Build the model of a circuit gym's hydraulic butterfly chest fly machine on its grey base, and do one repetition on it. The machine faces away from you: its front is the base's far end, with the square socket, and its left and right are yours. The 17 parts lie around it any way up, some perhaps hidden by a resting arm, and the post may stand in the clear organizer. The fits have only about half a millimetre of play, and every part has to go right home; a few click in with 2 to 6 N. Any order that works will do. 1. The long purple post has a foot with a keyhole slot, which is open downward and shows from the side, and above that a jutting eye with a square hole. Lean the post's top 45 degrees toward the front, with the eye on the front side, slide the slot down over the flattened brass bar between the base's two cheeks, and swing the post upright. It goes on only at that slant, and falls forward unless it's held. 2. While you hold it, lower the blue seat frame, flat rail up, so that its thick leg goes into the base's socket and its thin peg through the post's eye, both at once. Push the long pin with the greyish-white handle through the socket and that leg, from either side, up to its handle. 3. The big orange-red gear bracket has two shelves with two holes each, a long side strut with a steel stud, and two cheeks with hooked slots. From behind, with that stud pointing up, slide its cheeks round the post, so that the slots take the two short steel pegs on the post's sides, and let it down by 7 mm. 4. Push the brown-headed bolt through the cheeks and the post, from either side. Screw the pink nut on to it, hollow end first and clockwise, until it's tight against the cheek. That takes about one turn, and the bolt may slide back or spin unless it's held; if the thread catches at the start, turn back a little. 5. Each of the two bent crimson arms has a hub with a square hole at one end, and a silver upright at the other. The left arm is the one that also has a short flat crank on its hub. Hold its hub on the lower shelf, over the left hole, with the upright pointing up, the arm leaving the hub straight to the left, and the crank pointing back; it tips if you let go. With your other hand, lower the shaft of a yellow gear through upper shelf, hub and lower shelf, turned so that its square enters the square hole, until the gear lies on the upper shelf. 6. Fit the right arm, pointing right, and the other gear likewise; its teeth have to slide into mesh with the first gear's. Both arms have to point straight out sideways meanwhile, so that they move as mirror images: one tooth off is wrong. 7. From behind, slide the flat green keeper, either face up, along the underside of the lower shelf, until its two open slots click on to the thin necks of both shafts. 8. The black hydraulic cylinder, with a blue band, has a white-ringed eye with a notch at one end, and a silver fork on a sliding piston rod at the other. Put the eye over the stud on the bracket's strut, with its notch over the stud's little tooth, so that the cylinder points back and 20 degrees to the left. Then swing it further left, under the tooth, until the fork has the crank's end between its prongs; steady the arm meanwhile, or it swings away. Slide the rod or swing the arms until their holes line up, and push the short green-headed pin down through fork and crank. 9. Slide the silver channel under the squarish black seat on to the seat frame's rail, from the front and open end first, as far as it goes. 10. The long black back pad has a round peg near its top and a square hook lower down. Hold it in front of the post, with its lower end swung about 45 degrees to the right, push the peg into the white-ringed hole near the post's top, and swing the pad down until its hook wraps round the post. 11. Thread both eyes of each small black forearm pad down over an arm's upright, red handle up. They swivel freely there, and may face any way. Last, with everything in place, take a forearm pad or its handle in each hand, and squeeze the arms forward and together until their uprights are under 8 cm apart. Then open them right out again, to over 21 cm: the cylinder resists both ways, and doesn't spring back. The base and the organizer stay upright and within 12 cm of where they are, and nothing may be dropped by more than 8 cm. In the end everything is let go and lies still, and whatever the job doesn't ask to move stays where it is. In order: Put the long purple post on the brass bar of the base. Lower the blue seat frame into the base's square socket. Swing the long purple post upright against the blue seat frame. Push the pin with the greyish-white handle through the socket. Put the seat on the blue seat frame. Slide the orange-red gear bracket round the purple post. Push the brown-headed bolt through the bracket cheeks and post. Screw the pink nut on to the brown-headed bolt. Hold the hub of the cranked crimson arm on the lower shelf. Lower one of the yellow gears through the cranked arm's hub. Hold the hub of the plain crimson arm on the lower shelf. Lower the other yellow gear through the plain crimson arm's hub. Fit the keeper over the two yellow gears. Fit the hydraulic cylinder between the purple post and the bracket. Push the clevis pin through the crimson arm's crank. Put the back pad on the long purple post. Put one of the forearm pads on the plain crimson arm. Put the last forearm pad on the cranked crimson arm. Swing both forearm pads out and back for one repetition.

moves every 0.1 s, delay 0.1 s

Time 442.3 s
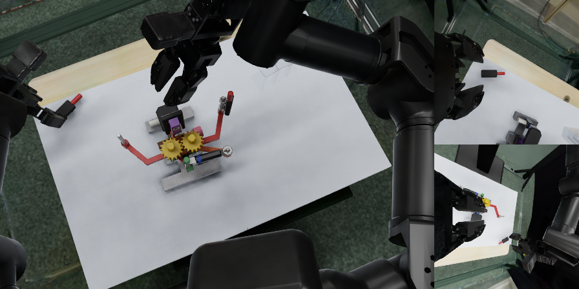C573 R469696335452581468445500583022e574660324 L398744345519596522577499437065e412666254

L499502499
L500502499
L500502499
L500502499
L500502499
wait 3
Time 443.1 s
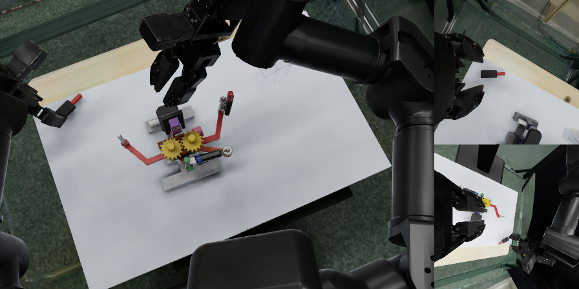C573 R469697335452582468445500583022e573660324 L398745345519596521578498437065e413666255

hold
hold
L502509501500500501478
L504516503500500501478
L506517502499500500483
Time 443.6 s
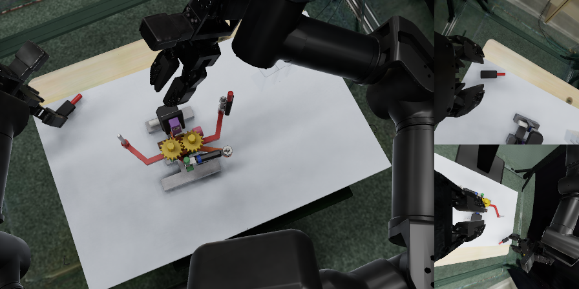C573 R469697335452582468445500583022e573660324 L398747346518596521578499437056e413667256

L504513502500500499493
L502507502
L501506501
L503505503
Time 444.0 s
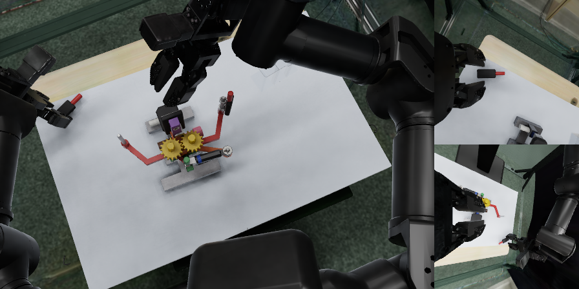C573 R469697335452582468445500583022e573660324 L399752346519596521577498437044e415670257

L503506502
L503506502
L502506502
L502506503
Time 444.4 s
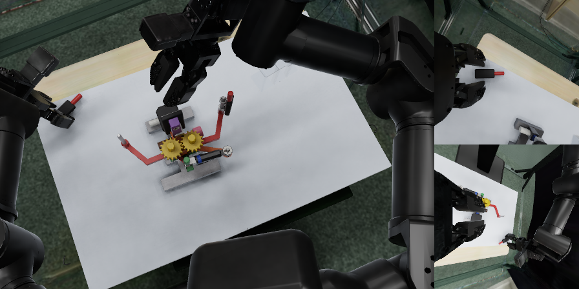C573 R469697335452582468445500583022e573660324 L400755347519596521577499437044e417671258

L502503502
L501501501500499500460
L500499501500499500460
L501499501500500500466
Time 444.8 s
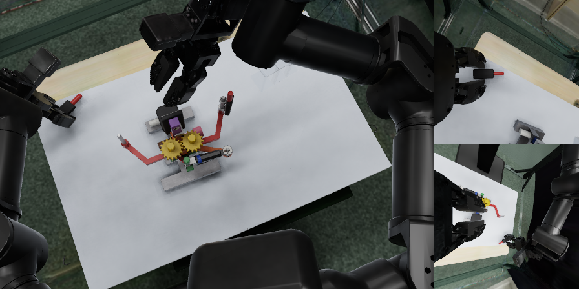C573 R469697335452582468445500583022e573660324 L400757347519596521577499437034e418672259

L501499501500500500471
L501499501500500500471
L501499501500500500471
hold
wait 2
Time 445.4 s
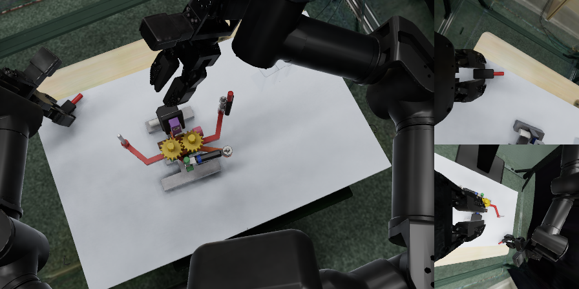C573 R469697335452582468445500583022e573660324 L400757347519596521577499437029e418671259

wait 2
L500482500
L500465500
L498459498508499495490
L498465493514499491490
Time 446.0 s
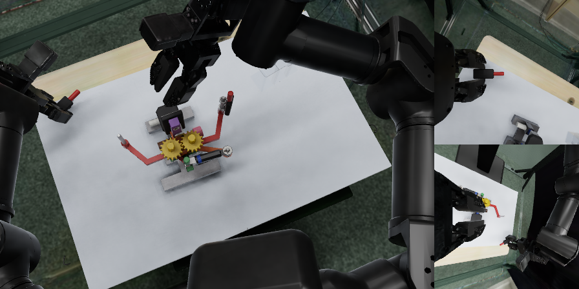C573 R469697335452582468445500583022e573660324 L401748347520595522578499437029e414668256

L497470484515498489490
L506471482516499488490
L511472479516499489490
L513474477516498489490
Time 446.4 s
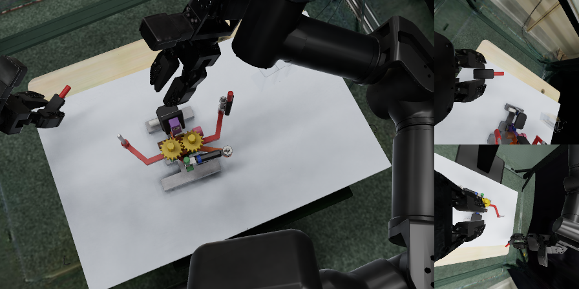C573 R469697335452582468445500583022e573660324 L402735342533584543579501439029e399668234

L517475475515499488490
L518476472515499488490
L520478472515499489490
L522480470515499489490
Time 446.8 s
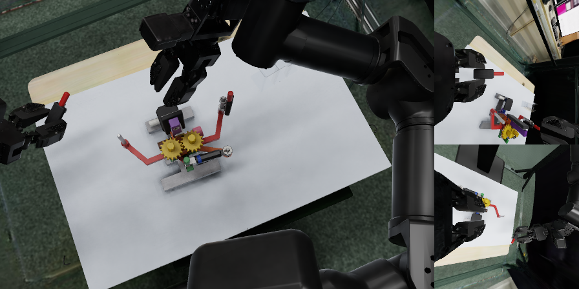C573 R469697335452582468445500583022e573660324 L409724332544565562581502441029e393669210

L523483472514499489490
L522485474513499490490
L516491482508499493490
L518493482508499493490
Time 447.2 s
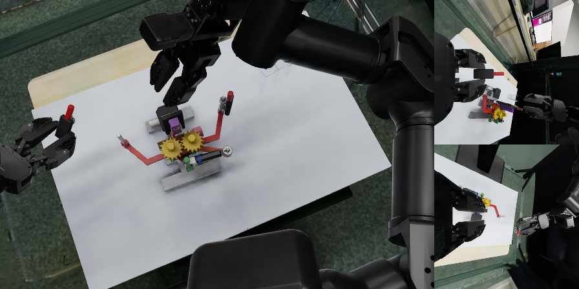C573 R469697335452582468445500583022e573660324 L418715323551544574582503443029e393666192

L524488481512499491490
L517495484507500493490
L518496486508500492490
L524486486514499490490
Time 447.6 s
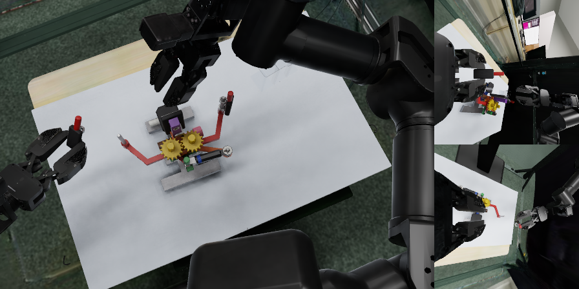C573 R469697335452582468445500583022e573660324 L425712317554530579582502443029e394663186

L528490485513499488490
L527492489513499488490
L527491497514499488490
L525493501514500488490
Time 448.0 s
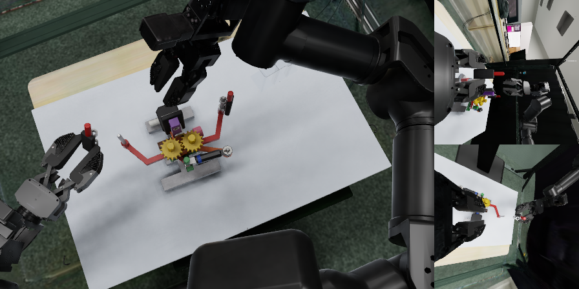C573 R469697335452582468445500583022e573660324 L436704314554500584584502446029e395667185

L514497501508500493490
L510499505506499494490e505524507
L509494510508499494490e507529510
L511495509508500494490
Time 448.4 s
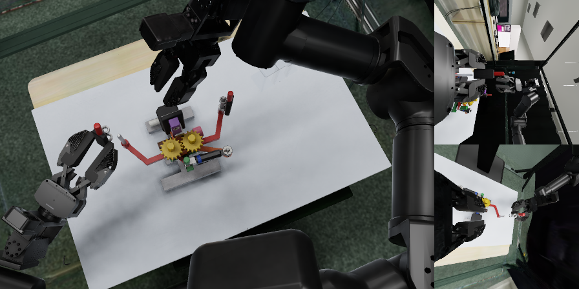C573 R469697335452582468445500583022e573660324 L443702315553483583584500446029e396677190

L507495507507499495490
L503500504504499497490
L500505501
L499507500
